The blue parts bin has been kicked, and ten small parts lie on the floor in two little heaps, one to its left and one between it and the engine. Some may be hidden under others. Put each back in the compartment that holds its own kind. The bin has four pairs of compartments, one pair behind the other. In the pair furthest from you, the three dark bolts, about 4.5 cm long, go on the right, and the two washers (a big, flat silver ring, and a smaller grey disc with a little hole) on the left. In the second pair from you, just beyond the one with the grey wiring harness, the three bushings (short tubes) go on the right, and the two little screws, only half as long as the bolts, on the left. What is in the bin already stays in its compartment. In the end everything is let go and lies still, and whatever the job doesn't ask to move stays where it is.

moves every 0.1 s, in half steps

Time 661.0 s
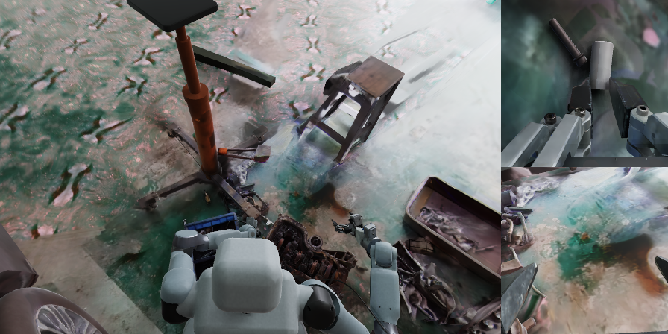C558 R619811376472558577593496536102e619771230 L518909386518593532598484491016e432789329

L498486500
L498472496
L495444488
L493424484
L497410482e447488491
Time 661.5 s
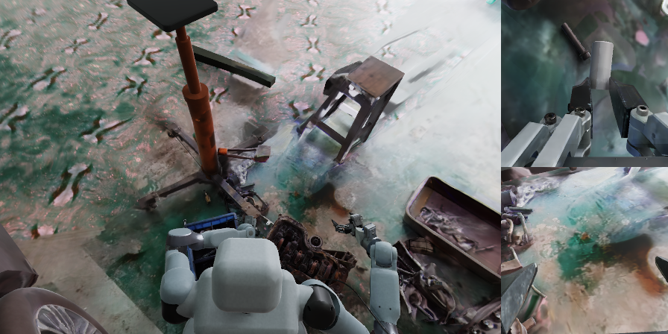C558 R619811376472558577593496536102e619771230 L515898384517593532599485491016e426787329

L501406480e449490487
L505442482
L507480490
hold
hold
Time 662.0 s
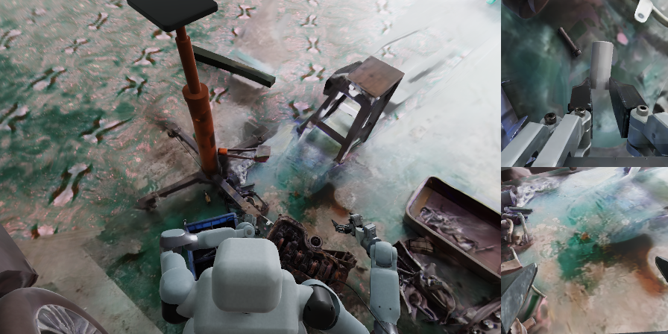C558 R619811376472558577593496536102e619771230 L516888382518593532598484491016e420785328

hold
hold
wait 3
L489484485492484496490
L476468471486470495490
L457440453482456493490
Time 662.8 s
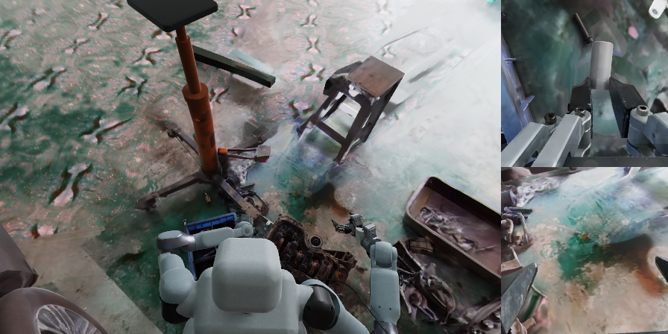C558 R619811376472558577593496536102e619771230 L512886378516595528598483502016e418786326

L442424433478448493490
L435420420476446493490
L435422416478444493490e440502442
L426442410478442497490e442502437
L424458404478438497490
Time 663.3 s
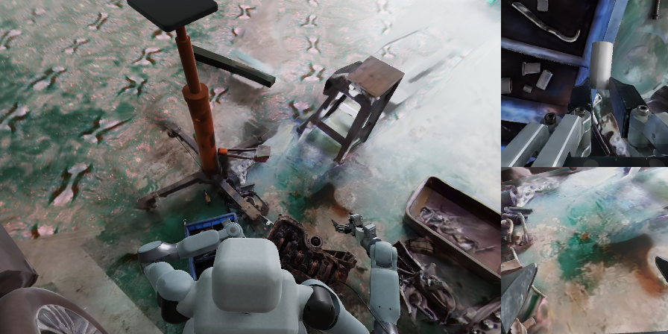C558 R619811376472558577593496536102e619771230 L490869356507599512579488559016e402786312

L431494416482444501490
L439520428484450503490
L452564439484458503490e481506457
L457594453488464503490e495516458
L466610468490474507490
